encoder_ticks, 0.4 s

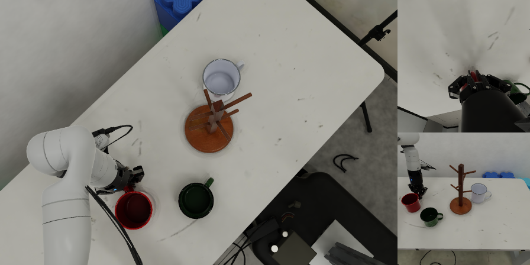R joints 45 61 127 -64 -44 -92 18, 508 257 37, -21 2 -98, -8 -100 0, 25. Camera 433 70 914, 13 -7 -99, -47 -88 0
2557,2748,3497,1317,1552,1004,2247,25

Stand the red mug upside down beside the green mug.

2557,2748,3497,1317,1552,1003,2247,17
